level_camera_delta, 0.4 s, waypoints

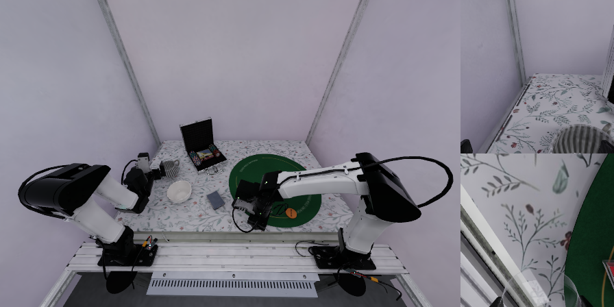R 105 599 273, -5 100 3, 43 0 90, 56. L -413 510 531, -23 3 97, 97 9 22, 95. Camera 651, -1 64 77, 100 1 0

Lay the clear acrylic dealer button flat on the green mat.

R666496578501543502488 L500500500500500500500
